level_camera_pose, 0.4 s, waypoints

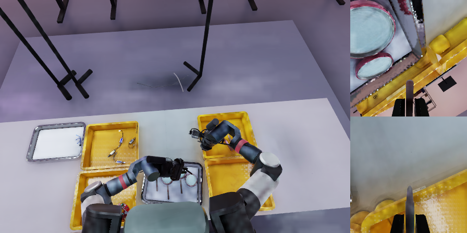R 160 1159 472, -21 96 16, 31 -9 95, 10. L 42 1170 309, 75 65 12, 32 -52 79, 7. Camera 1274, -1 87 49, 100 1 0
R540790368479596516531491595010 L511793327575565512532448579007

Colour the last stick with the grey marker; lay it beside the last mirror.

R559801375479596518561498579000 L517799318555583508566451557000
